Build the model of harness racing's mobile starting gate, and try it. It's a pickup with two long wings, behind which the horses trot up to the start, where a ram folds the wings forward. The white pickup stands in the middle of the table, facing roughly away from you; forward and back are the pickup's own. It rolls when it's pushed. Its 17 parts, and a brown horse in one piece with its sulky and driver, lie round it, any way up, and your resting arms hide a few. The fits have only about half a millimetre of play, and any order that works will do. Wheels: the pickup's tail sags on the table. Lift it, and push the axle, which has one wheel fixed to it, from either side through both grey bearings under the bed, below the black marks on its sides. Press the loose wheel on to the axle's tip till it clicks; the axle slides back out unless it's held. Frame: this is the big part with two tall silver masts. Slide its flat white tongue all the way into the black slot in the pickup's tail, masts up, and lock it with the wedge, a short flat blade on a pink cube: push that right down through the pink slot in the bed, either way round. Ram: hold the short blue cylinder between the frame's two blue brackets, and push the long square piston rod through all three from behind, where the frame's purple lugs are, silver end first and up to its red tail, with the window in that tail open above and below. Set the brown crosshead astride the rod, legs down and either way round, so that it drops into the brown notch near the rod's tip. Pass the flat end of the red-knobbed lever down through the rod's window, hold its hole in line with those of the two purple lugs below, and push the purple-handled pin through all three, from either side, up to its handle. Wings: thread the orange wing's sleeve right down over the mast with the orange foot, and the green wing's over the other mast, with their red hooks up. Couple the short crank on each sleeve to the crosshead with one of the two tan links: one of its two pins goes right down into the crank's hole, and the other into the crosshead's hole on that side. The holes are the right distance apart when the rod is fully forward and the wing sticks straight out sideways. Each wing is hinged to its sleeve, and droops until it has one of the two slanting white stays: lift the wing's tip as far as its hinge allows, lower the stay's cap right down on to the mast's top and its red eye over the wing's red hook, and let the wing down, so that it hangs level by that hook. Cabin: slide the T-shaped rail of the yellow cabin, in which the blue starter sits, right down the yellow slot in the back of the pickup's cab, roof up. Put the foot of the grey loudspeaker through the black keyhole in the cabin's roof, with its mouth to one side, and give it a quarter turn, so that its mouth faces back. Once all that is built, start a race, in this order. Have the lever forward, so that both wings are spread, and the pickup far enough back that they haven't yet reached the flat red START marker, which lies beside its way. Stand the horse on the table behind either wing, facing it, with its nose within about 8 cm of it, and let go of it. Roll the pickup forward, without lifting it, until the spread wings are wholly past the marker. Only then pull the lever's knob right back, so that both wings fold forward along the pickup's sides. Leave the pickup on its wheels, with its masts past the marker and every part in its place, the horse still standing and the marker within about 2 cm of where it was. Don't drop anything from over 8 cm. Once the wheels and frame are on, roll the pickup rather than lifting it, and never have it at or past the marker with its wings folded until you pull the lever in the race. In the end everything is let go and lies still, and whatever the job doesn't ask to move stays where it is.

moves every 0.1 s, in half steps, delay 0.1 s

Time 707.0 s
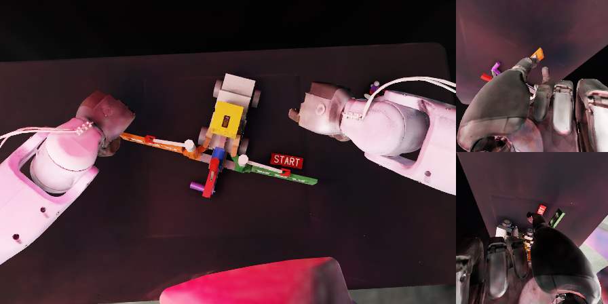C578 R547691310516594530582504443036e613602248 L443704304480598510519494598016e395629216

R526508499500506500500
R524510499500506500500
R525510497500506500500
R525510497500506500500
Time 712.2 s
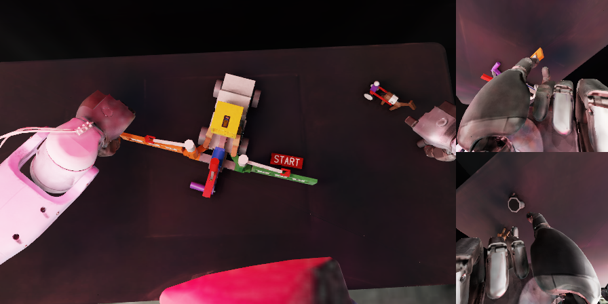C578 R613718306528595514540502408036e632617225 L443704304480598510519494598016e395629216

R508506499498502502500
R508506499
R506506499500502500500
R504506499
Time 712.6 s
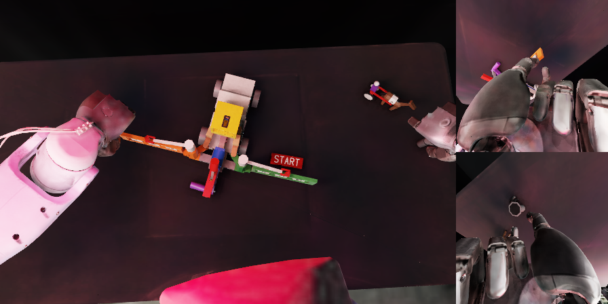C578 R615719305527595513538502408036e632617226 L443704304480598510519494598016e395629216

R504504501
R504504501
R504504501
R504504501
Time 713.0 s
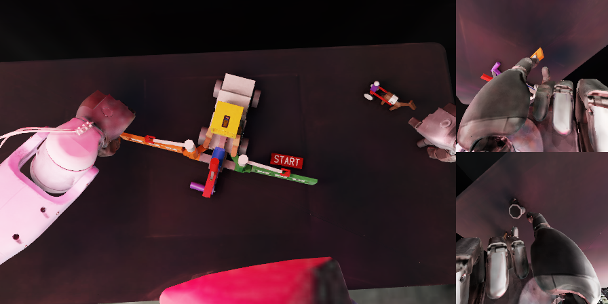C578 R616720305527595513538502408036e631618226 L443704304480598510519494598016e395629216

R504506501500502500500
R504506501
R504506501
R504506501
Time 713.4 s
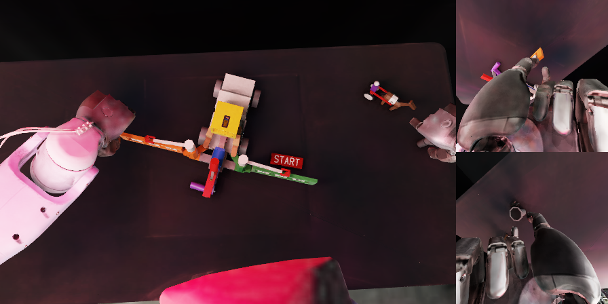C578 R617721305528595513537502407036e631618227 L443704304480598510519494598016e395629216

R504506501
R502504500
hold
hold
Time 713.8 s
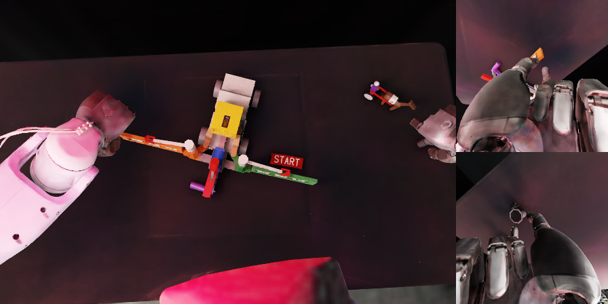C578 R618722305528595513537502407036e631618228 L443704304480598510519494598016e395629216

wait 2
R500504500
R502506500
R502506500
R500506500
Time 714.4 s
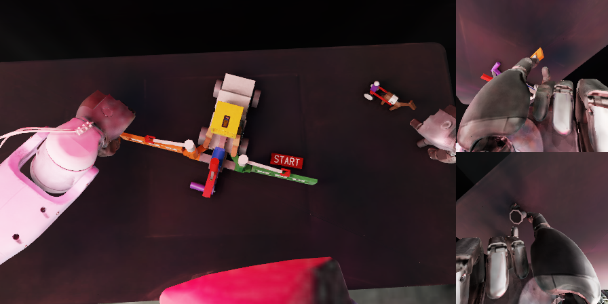C578 R618723305528595513537502407036e631618228 L443704304480598510519494598016e395629216

R500506500
R500506500
R500508500
R502508500
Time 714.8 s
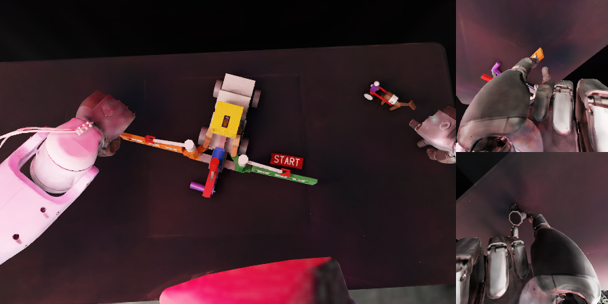C578 R618724305528595513537502407036e630618229 L443704304480598510519494598016e395629216

R502506502
R500506502
R500506500
R500506500
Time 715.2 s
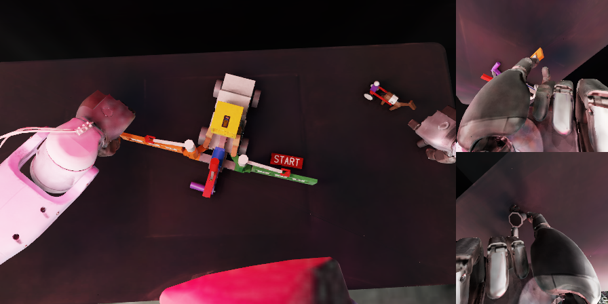C578 R618726306528595513537502407036e629619231 L443704304480598510519494598017e395629216

R500508500
R502508500
R502506500
R500506500
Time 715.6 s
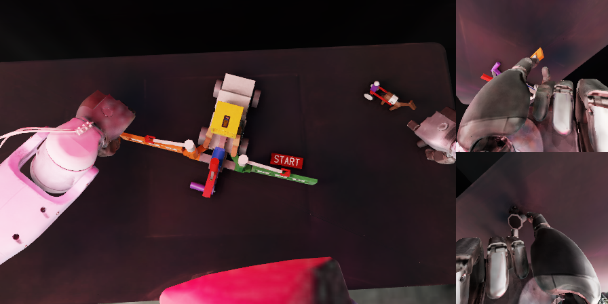C578 R618727306528595513537502407036e629619232 L443704304480598510519494598017e395629216

R500506500
R500506500
R500508502
R502506502
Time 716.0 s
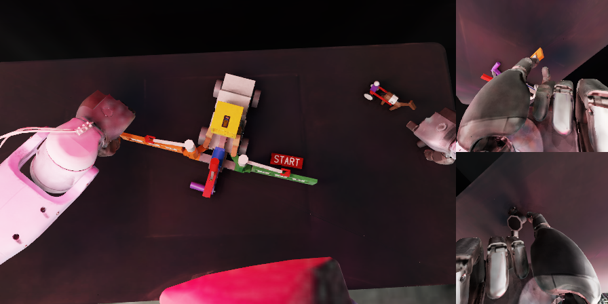C578 R618729306528595513537502407036e628619233 L443704304480598510519494598017e395629216

R502506500
R500508500
R500508500
R500506500
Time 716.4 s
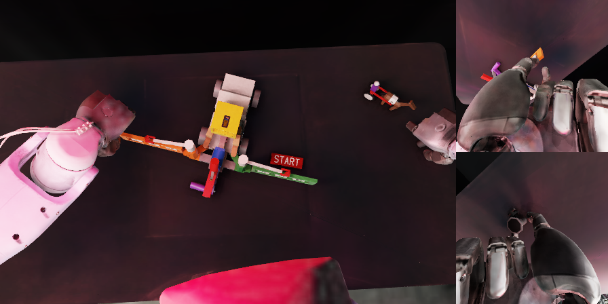C578 R619730306528595513537502407036e628620234 L443704304480598510519494598017e395629216

R500506500
R500504500500500500490
R500504500500500500490
hold
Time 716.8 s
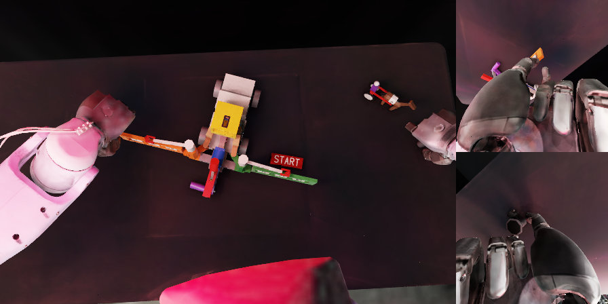C578 R619731306528595513537502407028e627620235 L443704304480598510519494598017e395629216

R500502500
R502504500
R502504500
hold
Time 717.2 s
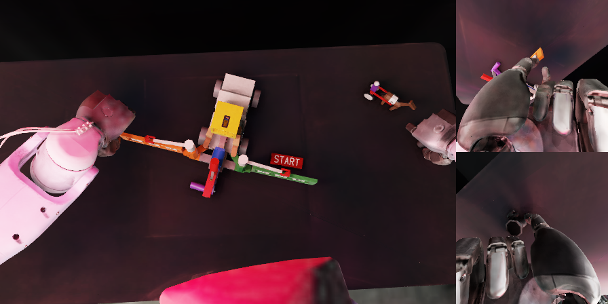C578 R619732306528595513537502407026e627621235 L443704304480598510519494598017e395629216

hold
hold
hold
R500500500500500500474
R500500500500500500474
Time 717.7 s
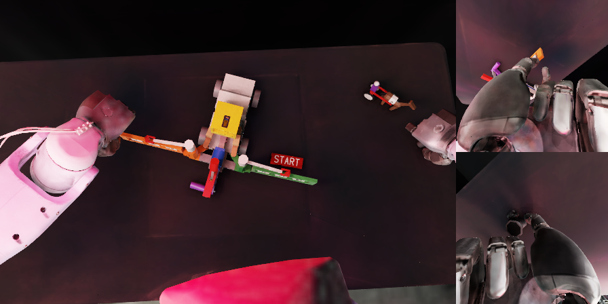C578 R619732306528595513537502407020e627621235 L443704304480598510519494598017e395629216

R500500500500500500488
R500500500500500500488
R500500500500500500488
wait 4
R496488499500500502490 L502498498497500496500
R492478499501500504490 L505494495493498493500
R492474497 L507492495491498493500
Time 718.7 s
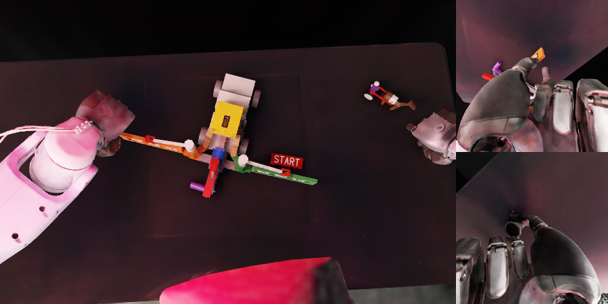C578 R618730306526596513537503407014e627620234 L443704303482598508519496598017e395629216

R492474497499498504490 L507494495491500491500
R490474499 L507494495493500491500
R490474497501500504490 L505492495493500493500
R494480497 L503494494493500495500
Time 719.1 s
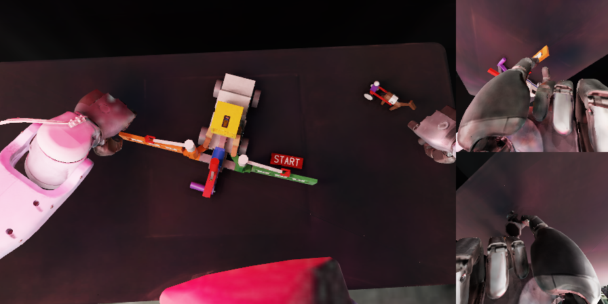C578 R616725306524596514538504407014e630619230 L444702302488599501518501598017e395628216

R490486497501500504490 L505494495493498493500
R480484495501498508490 L507494495493498491500
R478484495503498510490 L505494495493500493500
R478484495503498508490 L505494493493500493500
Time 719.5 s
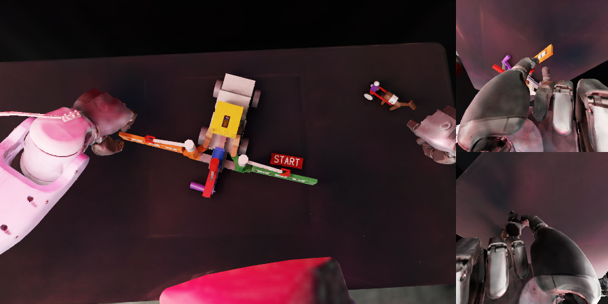C578 R613721305519597515538507408014e632619226 L445701301493600496518505598017e395628217

R478482495503498508490 L507494495491500491500
R480482495503498510490 L505494495491498493500
R482486496501500508490 L505494495493498493500
R480486497501500508490 L505494495493500493500
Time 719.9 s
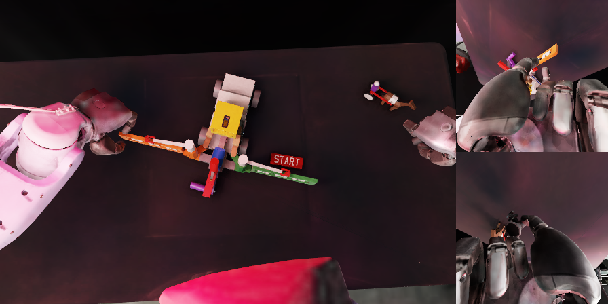C578 R609718304512598517538512408014e633620221 L447700299499599490517510598017e395628217

R478484495503498508490 L505494495493500493500
R478484495503498508490 L507494495493500493500
R478484495503498510490 L507494495493500493500
R476484495503498510490 L507494495493498491500
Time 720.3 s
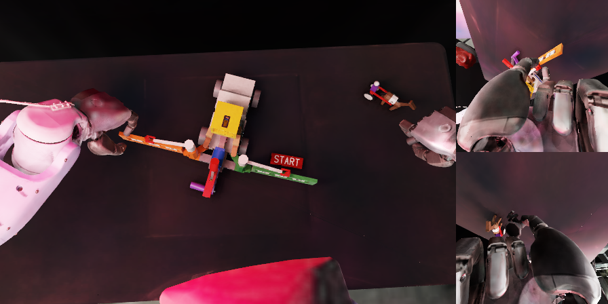C578 R604715303505598519538516409014e635621218 L448698298504599484518514597017e395628217

R476484497503500510490 L507494495491498491500
R480486497501500508490 L505494495493500493500
R480486495501498508490 L505494495493500493508
R478486495503498508490 L505494495491500493508
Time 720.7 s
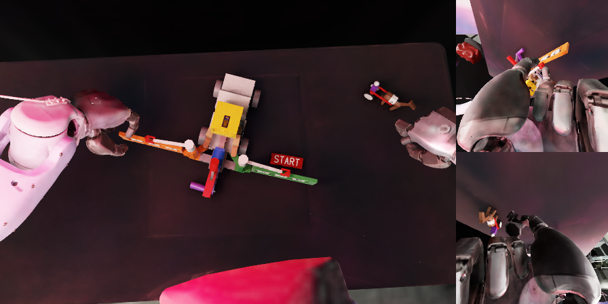C578 R600712302498598520538520409014e635622215 L449697297511597479518519597018e395628218

R478484495503498510490 L507494493493500493500
R478484495503498510490 L507494493493498493500
R476484497503500510490 L505494495491498491500
R476484497503500510490 L507494495491500491500
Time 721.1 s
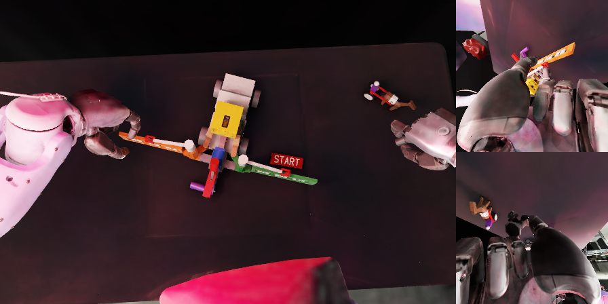C578 R595709301491597522537524410014e636624212 L450696295516595474518524595023e396628218

R480486495501498508490 L507494495493500493500
R480486495501498508490 L507494495493500493508
R478484495503498508490 L507494495493498493508
R478484495503498510490 L507496493493498493500
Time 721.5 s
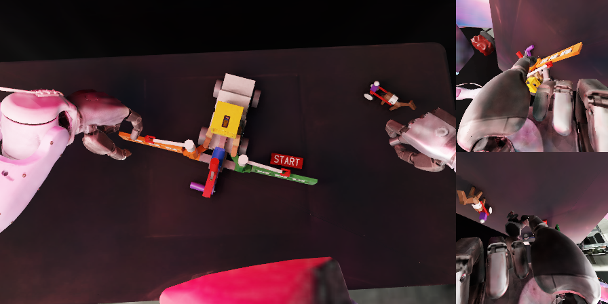C578 R590706300484596523536528411014e636625210 L451694294522592468519528594028e396628219

R478484497503498510490 L505496493491500493500
R476484497503498508490 L505494495491500491500
R476484495503500508490 L507494495493498491500
R480486495503500508490 L507496495493498493500
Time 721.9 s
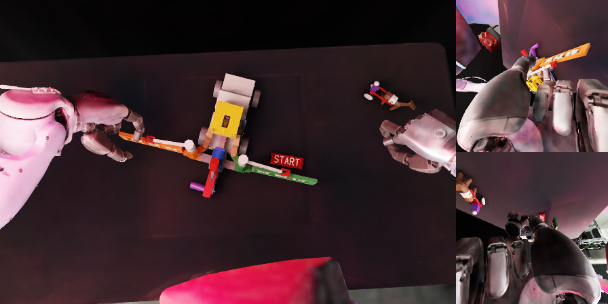C578 R586703300477594525535532412014e637626208 L452693293527589463520532593030e396628219

R480486497503498510490 L505494495493500493508
R478484495501498510490 L507494495493500493508
R476484495501498508490 L507494495491498493500
R476484495503498510490 L507494493491498493500
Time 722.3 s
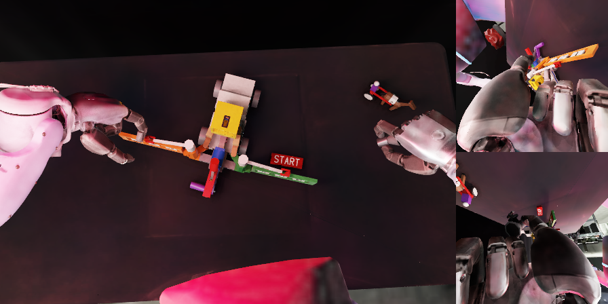C578 R581700299470592526533535413014e637627207 L454692292532585459521536591036e397629220

R478484495503498510490 L507494493491500493500
R478484495503500508490 L507494495491500491500
R480486497503500508490 L507496495493500493500
R480486497503498508490 L505496495493498493508
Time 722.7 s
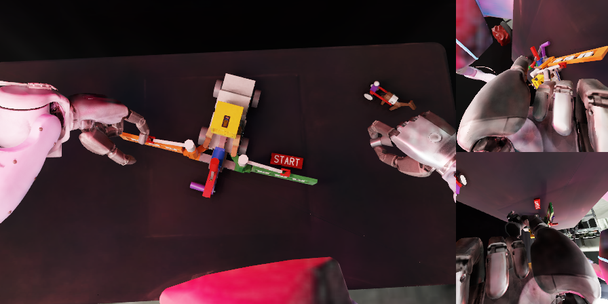C578 R576696298464589528531539414014e637627205 L455690291537580454522541589037e397629221

R476484495503498510490 L507494495493498491508
R476484495503498510490 L507494495493500493500
R478484495501498508490 L507494495491500493500
R476484495501498510490 L507494495491498491500
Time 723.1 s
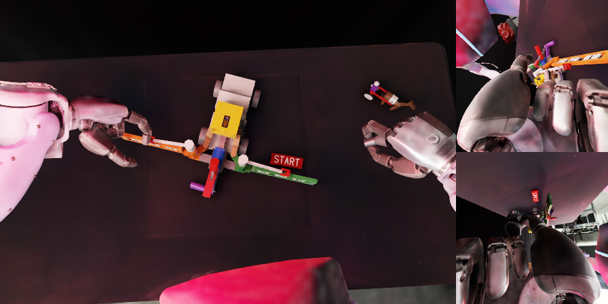C578 R572693297457586529529543415014e637627205 L456689290542576450524544586043e398630221

R476484495503498510490 L507496493493498491500
R480488495503498508490 L507496495493500493500
R480488495503500508490 L505494495493498493508e503492506
R478486495503500508490 L507494495493498493508e501492506
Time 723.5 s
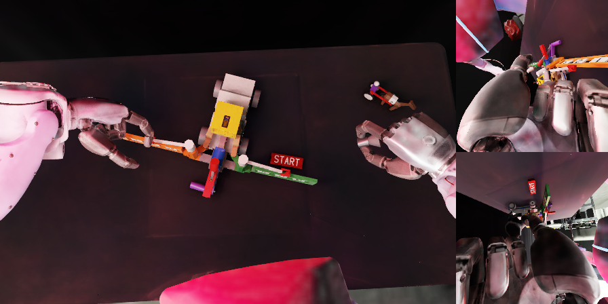C578 R567690296451582530527547416014e637627206 L457688289547570446526548584045e398630222

R476484495501498510490 L504494497493498493500
R476484495501498510490 L507494495491500493500
R476484495503498508490 L507494495491500493500
R478486495503498508490 L509494495491498491500
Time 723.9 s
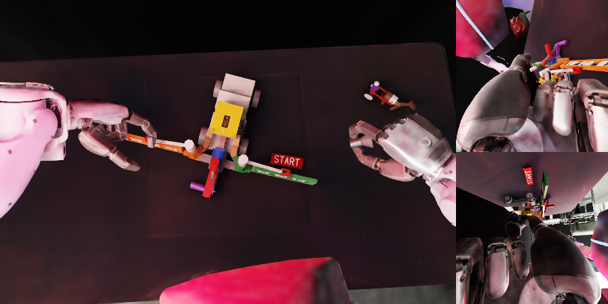C578 R562687295445578530524550417014e637627206 L458686288551564443527551581050e398630223

R480488495501498508490 L507496495493498493500
R480488495501498508490 L507496495493500493500
R478486495503498510490 L507494495493498493500
R476484495503500510490 L507494495493498493500
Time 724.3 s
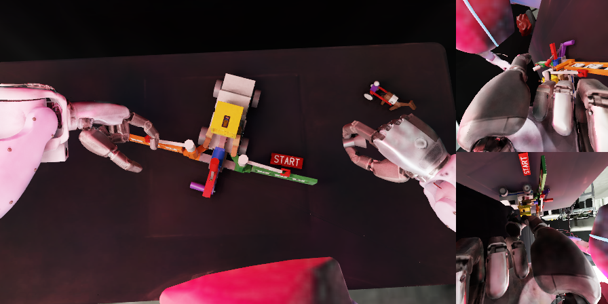C578 R558684295440573531522553418014e637626208 L460685287555558440529554579050e399631223

R477484493503500508490 L504496497491498493500
R477486493503498508490 L507494495491498491500
R476486495501498510490 L507494495493498491500
R480488495501498508490 L507496495493500493500e503492506
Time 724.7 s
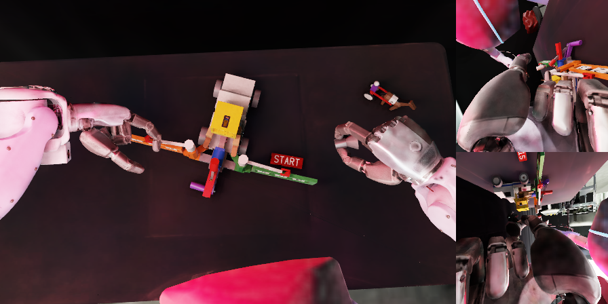C578 R553681293434568532518556419014e636625210 L461684286559551438531557576050e399631223

R480488495503498508490 L507496495493500493500e503492506
R478486495503498510490 L506492499493498493500
R476484495501498510490 L506494497491498493500
R476484495501498508490 L507496495491498493500
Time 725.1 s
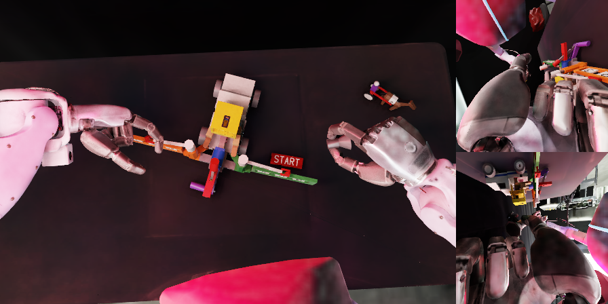C578 R548678293429563532515558420014e636623213 L462683285563544435534559573050e400631224

R476486495503498508490 L507494495493498493500
R476486495503500510490 L507494495493498493500
R480488495501500508490 L506496497493498493500
R480486495501498508490 L504498497493498493500
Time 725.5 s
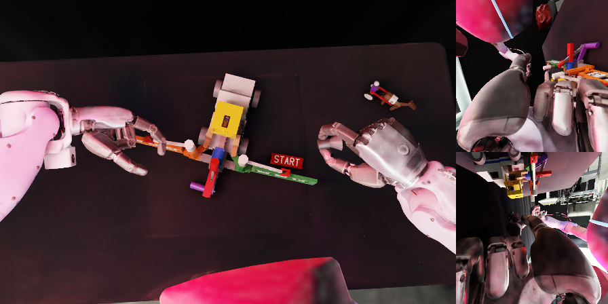C578 R544675292425557533511560421014e635621217 L464681284566537434536562570050e400632224

R478484495503498508490 L507496495491498493500
R477484493503498508490e496504512 L507494495491498493500
R476486495503498510490e496506512 L506496497493498493500
R478486495503498510490 L506496497493498493500
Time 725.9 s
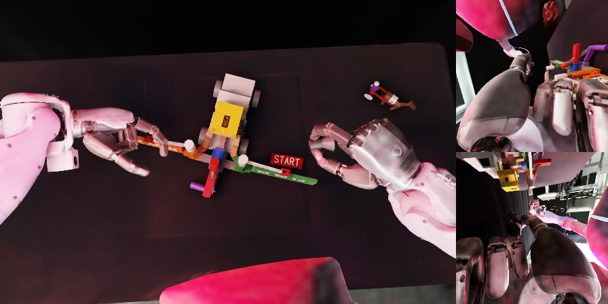C578 R539671291421551533508562422014e634621220 L465680283569529433538564567050e400633224

R476486495503498510490 L509494495491498493500
R478486495501498508490 L506496497493498493500
R480486495501498508490 L504498497493498493500
R478486495503500508490 L507496495491498493500
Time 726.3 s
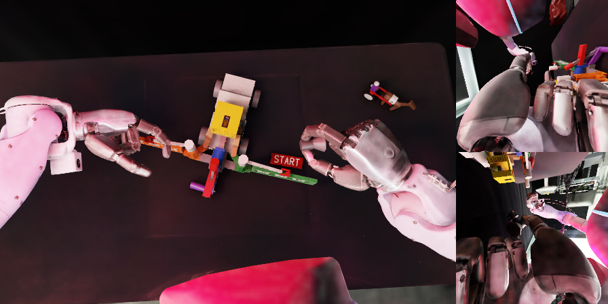C578 R534668290417545532505564423014e632621224 L466679283571521433541565564050e400634224

R476486495503500508490e496512512 L507496495491498493500
R477484493503498510490e497516508 L507496495493498493500
R479486493501498510490 L506496497493498493500
R476484495503498508490 L506496497493498493500
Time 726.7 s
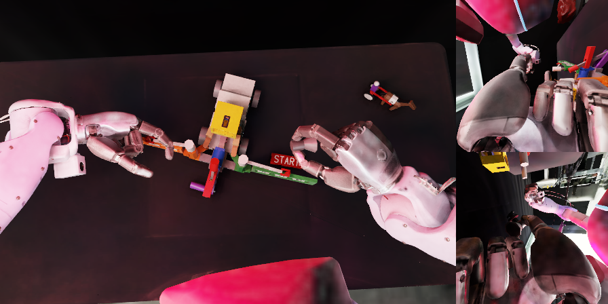C578 R529665289414538533500565424014e631622227 L467678282573513433543566561050e401635224

R480486495503498508490 L506498497493500495500
R478488495503498508490 L509498495489498490500
R476488495503498508490 L513496494485496488500
R477488493501498510490 L513498492485496488500
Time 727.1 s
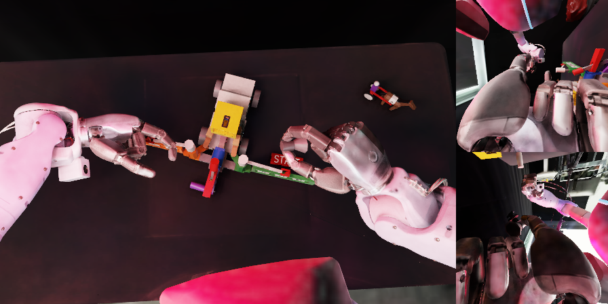C578 R525662288411532533497567426014e630625230 L469677282575504434547568557050e401636224

R482490496501498508490 L511498493487496488500
R480490495503498508490 L515498492482494483500
R476490495503500510490 L521496491475492478500
R475496493503500510490 L524498489473492478500
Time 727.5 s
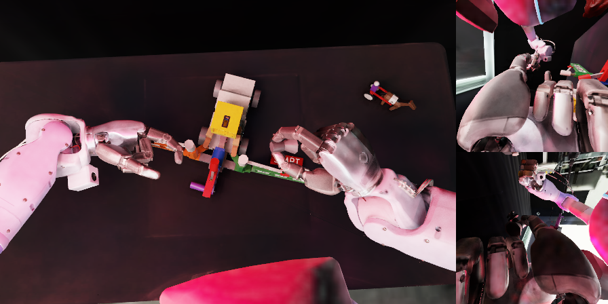C578 R520660287409525532493568427014e629631231 L472676280577486438552569550050e401638224

R473498492503498510490 L524498489473492478500
R473500494502498512490 L525498491473490476500
R473502494502498512490 L525498491473490476500
R473506492503498510490 L525498491473490478500
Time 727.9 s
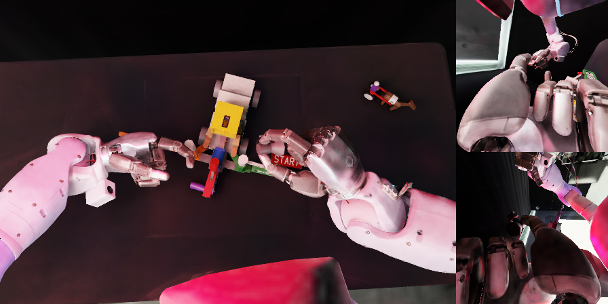C578 R514659286407516532487568428014e626642231 L477675279577461449561568540050e402641223

R473506492503498510490 L525498493473490478500
R473504494503498510490 L527498494471490478500
R473504494503498510490 L527498494470490480500
R473504492502498512490 L527498494472488480500
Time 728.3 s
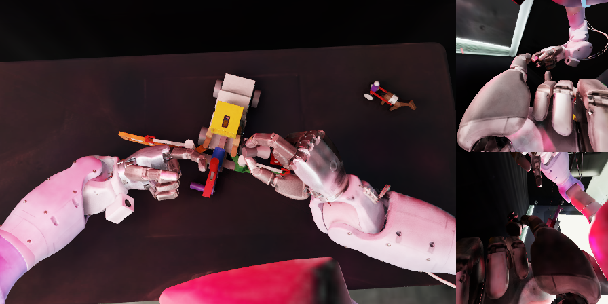C578 R508660285405508531482568429014e622652231 L482674278572439466570564531050e403644222

R473506492502498512490 L527498494472488480500
R484504496501498506490 L527498496472488480500
R496500497 L527496496472488480500
Re497522477 L527496496470486480500
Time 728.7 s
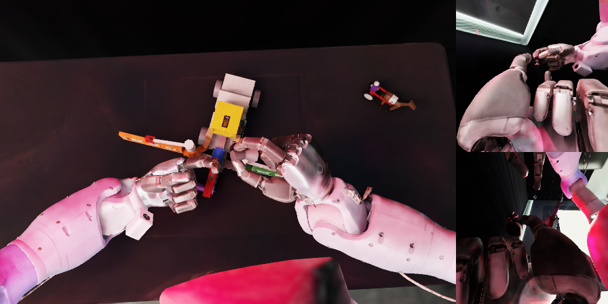C578 R504661284405501530479568430014e617661229 L487673278563424487577559525050e403647221

Re494528471 L527498496470486480500e502524484
L527498496472488480500e504526482
L527496496472488482500
L527496497472488482500
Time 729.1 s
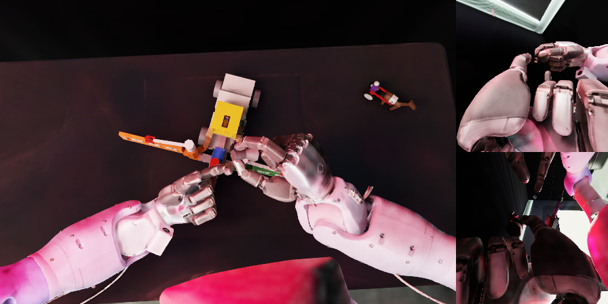C578 R504661284405501530479568430014e617663226 L492673277551415511583552521050e404651219

Re490530468 L525496497474488484500
Re489534464 L516498498483492490500
L514498500485492492500
L516496500481492489500e504520484
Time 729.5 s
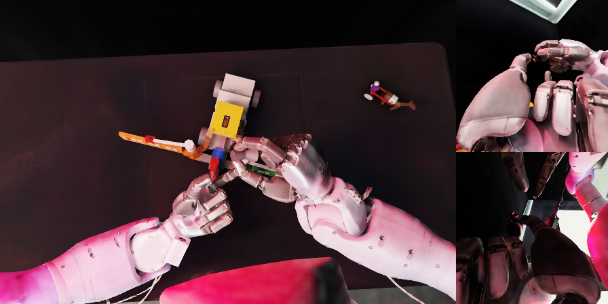C578 R504661284405501530479568430014e615667222 L496672277541413528586547519050e405654218

Re488526470 L516494500483492490500e505524480
Re485532464 L510498499491496495500
L506496503494498497500
L505492505
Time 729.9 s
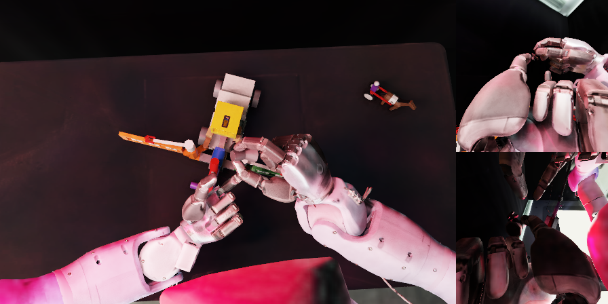C578 R504661284405501530479568430014e614669219 L499672277535414539588544518050e406657215

L507490505496498497500
Re484526470 L505490505
Re482528467 L505490505498498498500e502510488
L505492505e500512486
